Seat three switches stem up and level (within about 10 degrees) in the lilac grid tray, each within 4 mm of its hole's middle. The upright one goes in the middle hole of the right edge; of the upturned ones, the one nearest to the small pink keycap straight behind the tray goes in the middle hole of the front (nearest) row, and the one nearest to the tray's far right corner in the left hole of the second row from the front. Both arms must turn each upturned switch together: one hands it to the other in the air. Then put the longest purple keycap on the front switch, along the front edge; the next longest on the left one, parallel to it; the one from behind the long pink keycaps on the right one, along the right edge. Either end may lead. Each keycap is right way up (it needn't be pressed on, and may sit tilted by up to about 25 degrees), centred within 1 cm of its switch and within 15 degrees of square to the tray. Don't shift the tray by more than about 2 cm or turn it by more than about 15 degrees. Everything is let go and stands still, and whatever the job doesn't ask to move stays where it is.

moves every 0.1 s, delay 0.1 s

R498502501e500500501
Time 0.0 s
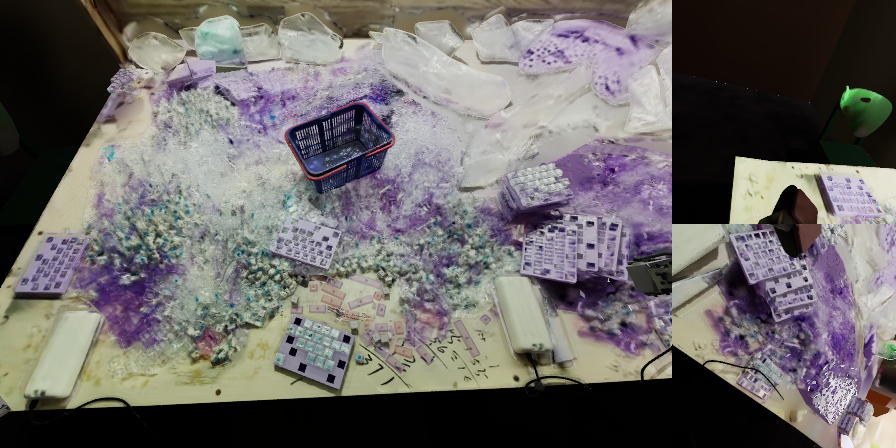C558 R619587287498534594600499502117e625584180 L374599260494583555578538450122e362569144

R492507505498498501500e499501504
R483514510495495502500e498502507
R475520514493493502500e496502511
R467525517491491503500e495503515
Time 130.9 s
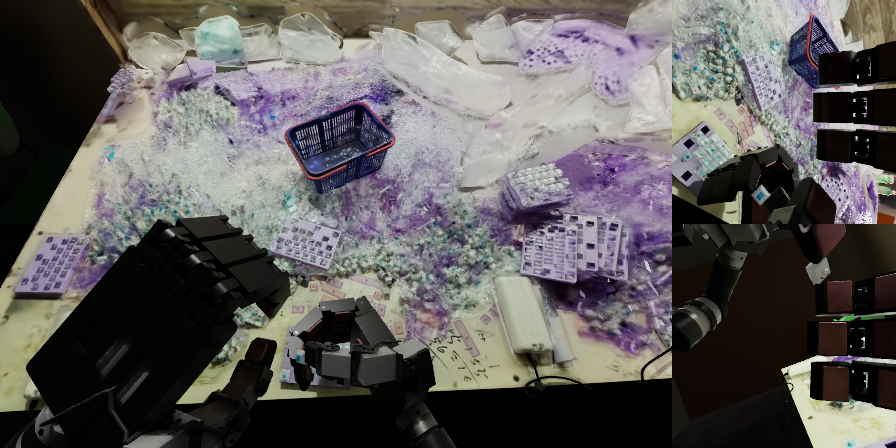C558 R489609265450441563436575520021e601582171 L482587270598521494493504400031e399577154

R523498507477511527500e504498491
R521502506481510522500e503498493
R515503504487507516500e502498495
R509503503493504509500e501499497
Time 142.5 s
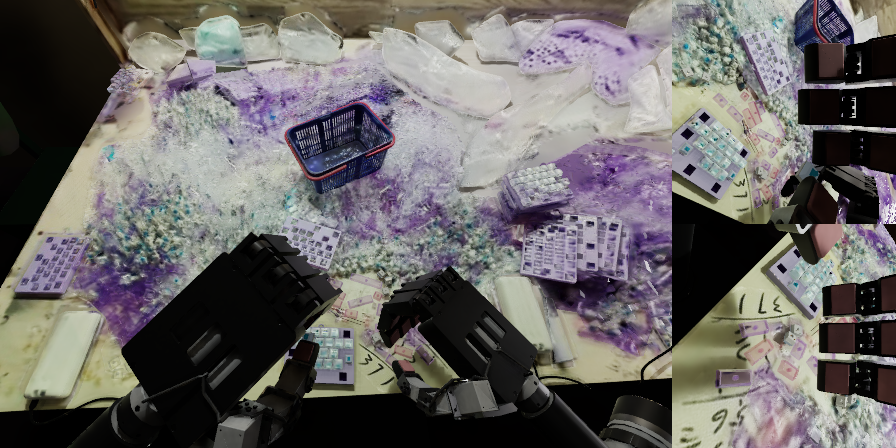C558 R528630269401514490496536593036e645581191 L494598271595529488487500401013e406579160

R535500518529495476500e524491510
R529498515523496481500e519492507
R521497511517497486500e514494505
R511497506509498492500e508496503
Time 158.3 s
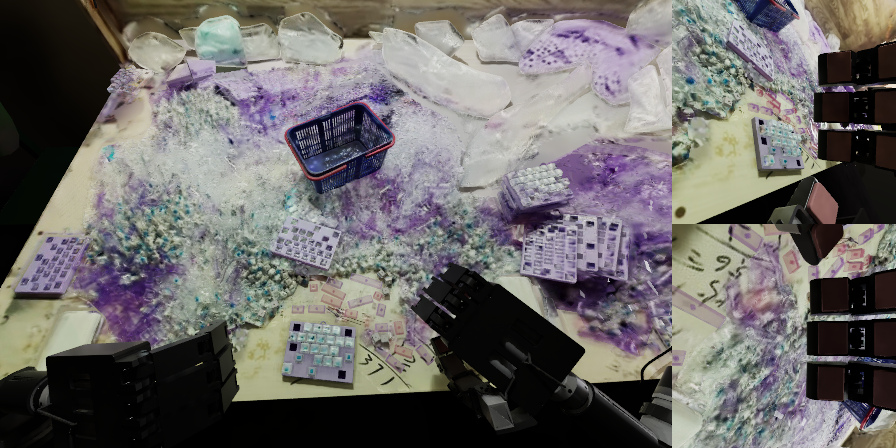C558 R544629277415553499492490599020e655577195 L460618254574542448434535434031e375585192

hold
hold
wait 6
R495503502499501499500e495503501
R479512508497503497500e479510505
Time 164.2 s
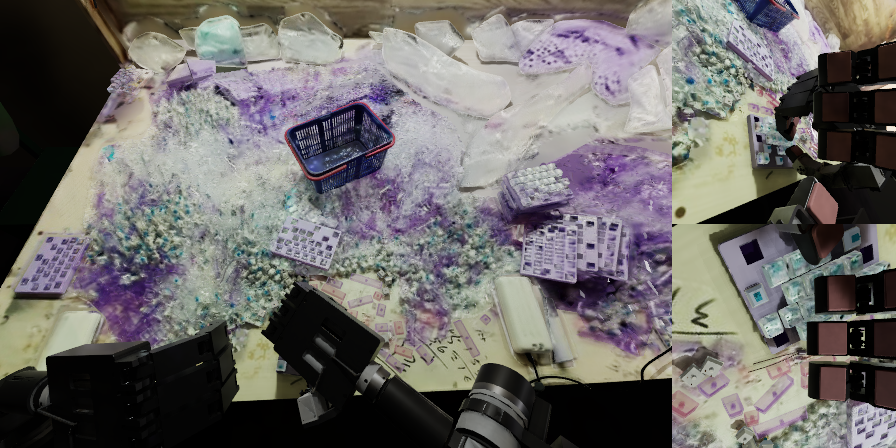C558 R491648272429568483494518598020e607587205 L460618254574542448434535434031e375585192

R500484500
R500490501
R500498501
hold
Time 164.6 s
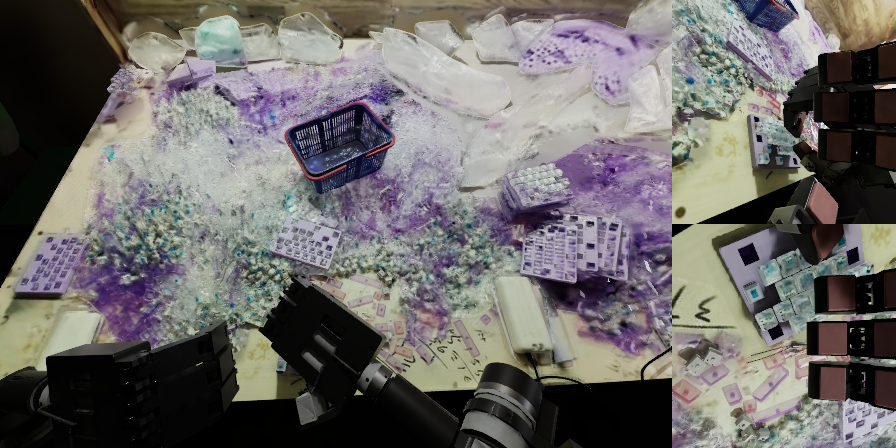C558 R491643272429568483494518598020e607587203 L460618254574542448434535434031e375585192

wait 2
R506498502501499501515
R511497505501499502515
R513498507
R512498507500498501500
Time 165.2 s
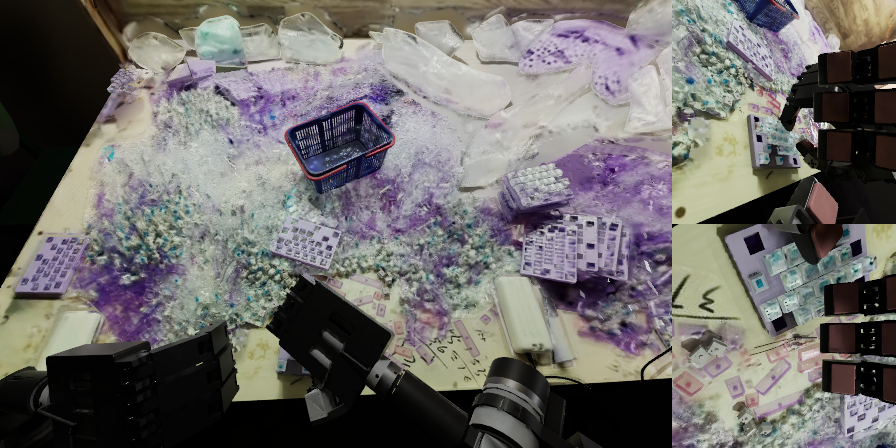C558 R494643273428567483493517598035e611587206 L460618254574542448434535434031e375585192

R508499505
R510498506501499500500
R511497505501499501500
R512498506501499502500
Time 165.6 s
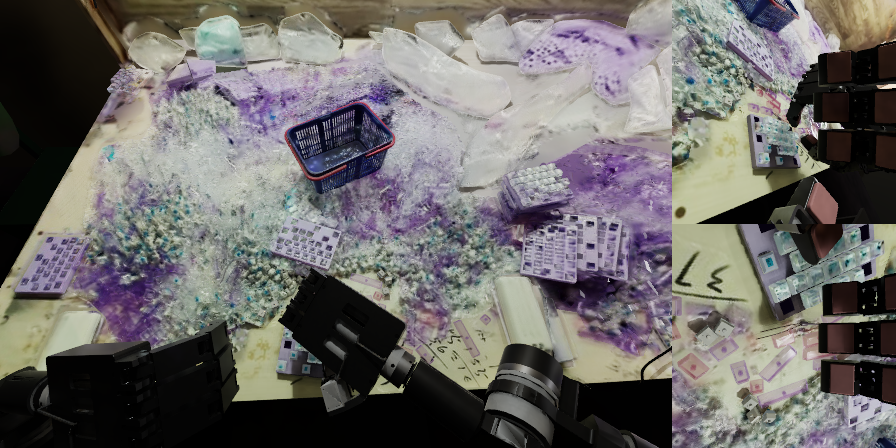C558 R498642276427566482491517598035e617586210 L460618254574542448434535434031e375585192

R513498507
R510499505501499501500
R509500505501499501519
R512500506500499501519
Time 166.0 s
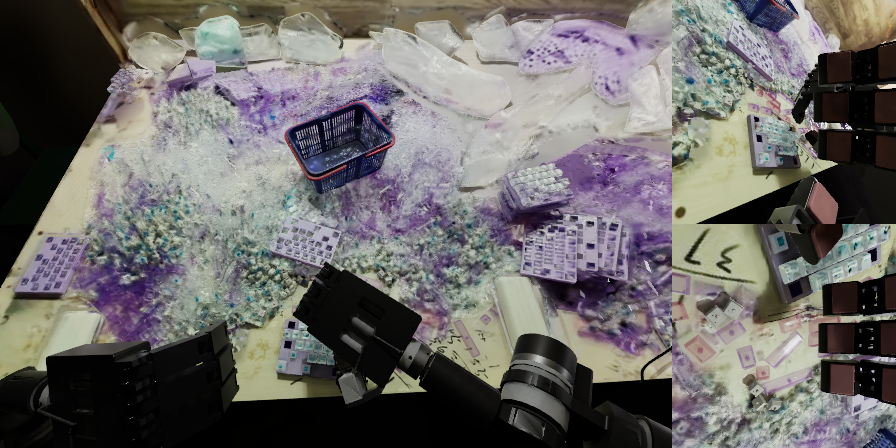C558 R502641278426564481489516598042e623585215 L460618254574542448434535434031e375585192

R512500506500498501505
R511501506501498501500
R509501505e508498501
R508501505e506499498
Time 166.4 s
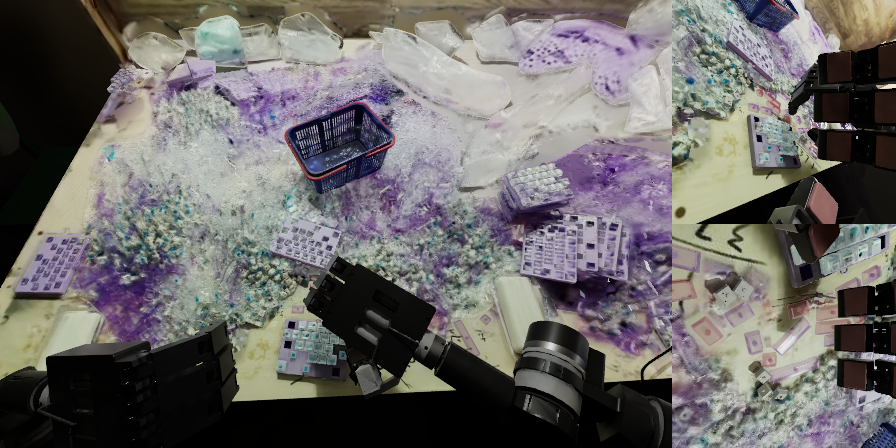C558 R507641280425563480486515598054e629583219 L460618254574542448434535434031e375585192

R509500506501499501500
R508500504
R507501504e505499500
R505500503
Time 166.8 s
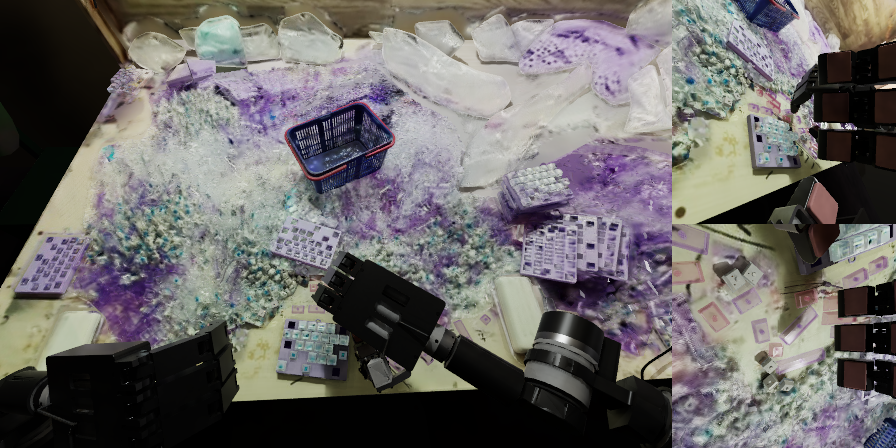C558 R510641282424562479485515598054e632582221 L460618254574542448434535434031e375585192

R506500503501499501500
R505500502
R505501503
R504500502
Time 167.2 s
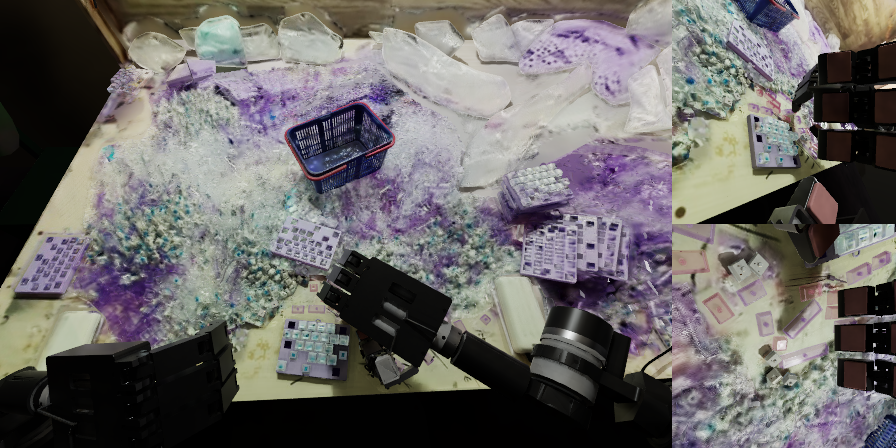C558 R512641284424561479484514598054e634582221 L460618254574542448434535434031e375585192

R503500502e501501495
R502502501500500500485e499502494
R501502501501500500485
R500503500
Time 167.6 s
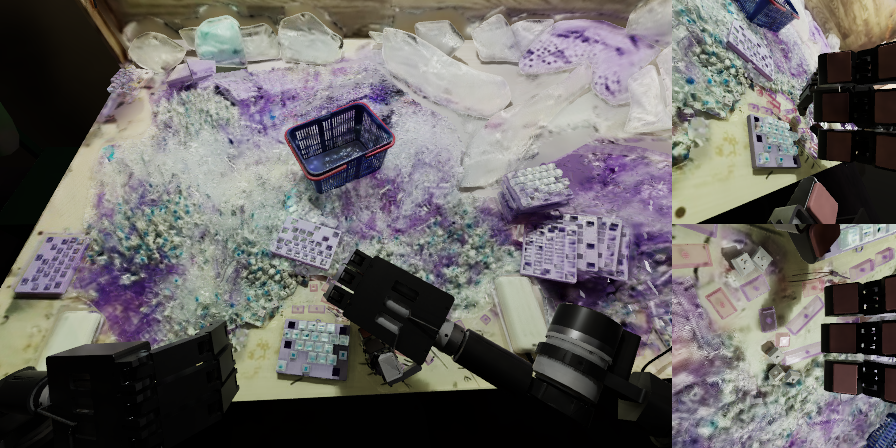C558 R513642284424561479484514598038e634582220 L460618254574542448434535434031e375585192

R500503500
R500502500
R500502500
R500503500
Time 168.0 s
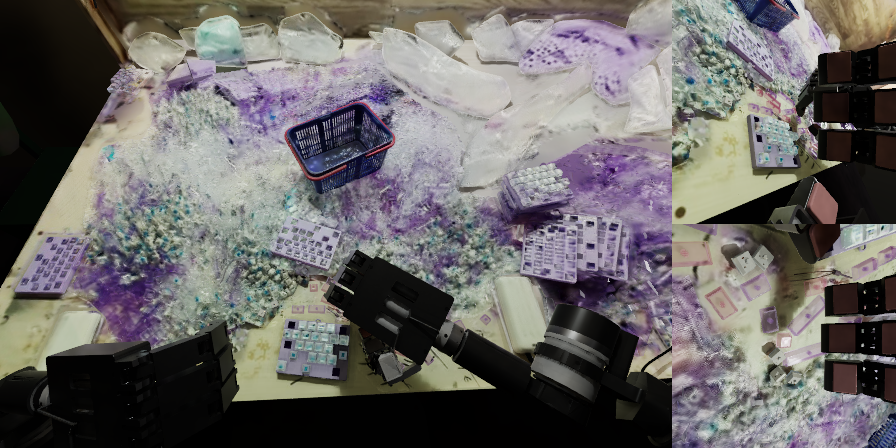C558 R513643284424561479484514598039e634582220 L460618254574542448434535434031e375585192

R500503499e497502493
R500502499e497503492
R500502501
R500502500
